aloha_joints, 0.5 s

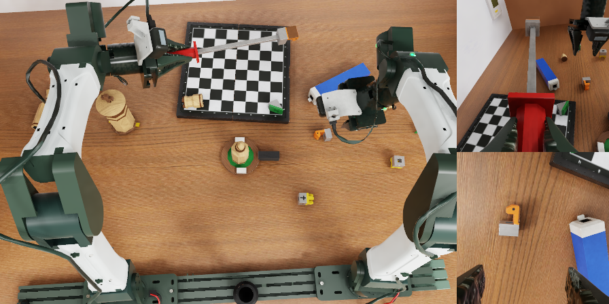R joints -6 103 78 -59 -17 -106, 355 -235 119, 15 27 -95, 97 16 20, 56. L joints 1 110 89 -34 73 64, 434 99 260, 19 -95 -23, -97 -15 -19, 20. Camera 8 26 895, 33 0 -94, -5 -100 -1
[0.018, 1.917, 1.558, -0.595, 1.280, 1.121, 0.21, -0.101, 1.794, 1.359, -1.025, -0.291, -1.843, 0.60]

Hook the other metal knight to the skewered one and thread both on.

[0.018, 1.917, 1.558, -0.595, 1.280, 1.121, 0.00, -0.072, 1.929, 1.383, -1.044, -0.190, -1.740, 0.60]
